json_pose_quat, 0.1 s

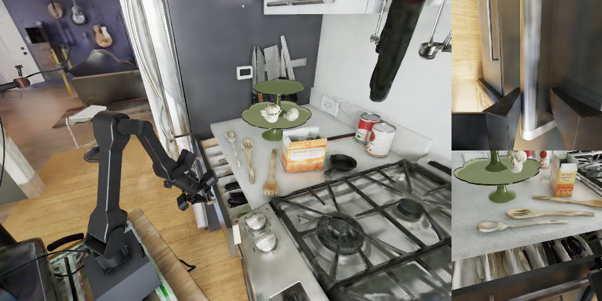R 365 80 -86, 55 -15 -82, 75 -34 56, 27. Camera 46 -485 544, 51 67 -54, 76 -65 -9
{"arm": {"position": [0.365, 0.080, -0.086], "rotation": [0.225, 0.794, 0.531, 0.195], "gripper": 0.027}}

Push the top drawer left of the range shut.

{"arm": {"position": [0.379, 0.074, -0.084], "rotation": [0.235, 0.790, 0.527, 0.206]}}
